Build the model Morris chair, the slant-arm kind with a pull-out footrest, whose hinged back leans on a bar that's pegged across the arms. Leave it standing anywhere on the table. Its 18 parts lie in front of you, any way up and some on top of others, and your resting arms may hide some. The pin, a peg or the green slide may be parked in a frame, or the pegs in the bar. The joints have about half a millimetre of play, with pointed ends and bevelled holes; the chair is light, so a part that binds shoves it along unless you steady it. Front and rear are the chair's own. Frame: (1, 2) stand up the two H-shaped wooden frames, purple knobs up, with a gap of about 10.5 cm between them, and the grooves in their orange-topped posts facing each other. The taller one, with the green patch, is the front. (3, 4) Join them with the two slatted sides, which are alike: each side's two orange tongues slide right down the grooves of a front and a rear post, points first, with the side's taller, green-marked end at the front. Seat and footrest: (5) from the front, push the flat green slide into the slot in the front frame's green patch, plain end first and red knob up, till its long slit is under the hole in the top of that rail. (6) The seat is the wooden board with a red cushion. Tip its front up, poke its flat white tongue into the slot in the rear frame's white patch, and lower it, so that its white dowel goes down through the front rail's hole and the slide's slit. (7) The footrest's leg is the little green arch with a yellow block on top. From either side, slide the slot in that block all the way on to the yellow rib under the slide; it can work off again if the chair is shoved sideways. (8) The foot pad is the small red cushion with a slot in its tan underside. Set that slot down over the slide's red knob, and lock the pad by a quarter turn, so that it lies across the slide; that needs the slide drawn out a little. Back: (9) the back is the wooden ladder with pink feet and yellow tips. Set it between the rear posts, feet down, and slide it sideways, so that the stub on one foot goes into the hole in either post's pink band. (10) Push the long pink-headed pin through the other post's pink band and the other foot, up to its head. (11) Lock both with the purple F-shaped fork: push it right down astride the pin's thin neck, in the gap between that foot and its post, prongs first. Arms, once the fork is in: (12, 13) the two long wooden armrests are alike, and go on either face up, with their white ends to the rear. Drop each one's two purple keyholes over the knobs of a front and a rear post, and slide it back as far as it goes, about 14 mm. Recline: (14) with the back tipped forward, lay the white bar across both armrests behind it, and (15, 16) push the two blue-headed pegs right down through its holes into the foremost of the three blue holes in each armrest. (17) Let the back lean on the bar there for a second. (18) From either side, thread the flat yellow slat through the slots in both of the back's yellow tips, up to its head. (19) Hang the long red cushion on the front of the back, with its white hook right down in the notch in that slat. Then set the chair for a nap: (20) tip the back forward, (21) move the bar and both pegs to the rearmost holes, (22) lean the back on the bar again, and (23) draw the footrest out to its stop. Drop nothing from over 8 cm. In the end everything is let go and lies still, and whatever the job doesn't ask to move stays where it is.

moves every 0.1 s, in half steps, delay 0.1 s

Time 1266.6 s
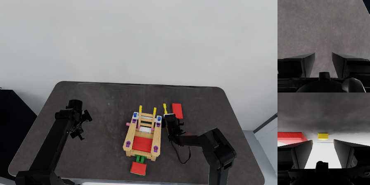C549 R553717380503554584400502502043 L417684341460588523443456569035

hold
L503502497
L503502497
L501502497
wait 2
L503502497
L503502497
hold
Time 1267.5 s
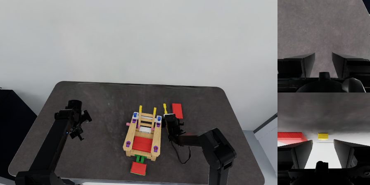C549 R553717380503554584400502502043 L416685341460588523443456570035

hold
R499508513500498500500
R497518525501496502500
R499518529
R497514525
